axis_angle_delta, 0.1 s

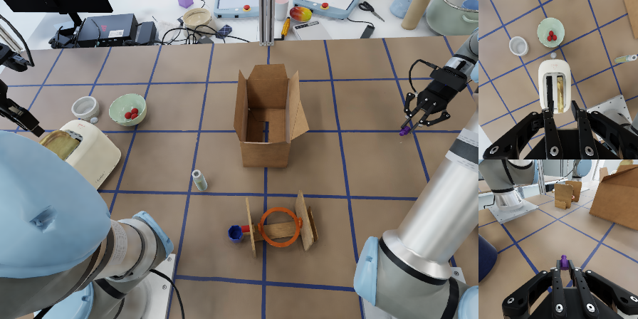R 523 -440 61, -54 54 -64, 71 71 0, 21. L 358 567 286, 0 1 -100, -41 -91 -1, 41. Camera 1 -2 775, 49 10 -87, 6 -100 -8

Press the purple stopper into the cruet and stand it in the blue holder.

right position: 0.0 0.0 0.4; rotation: -0.62 -0.78 -0.09 0.1; gripper: 0.0
left position: 0.0 0.0 0.0; gripper: 4.1
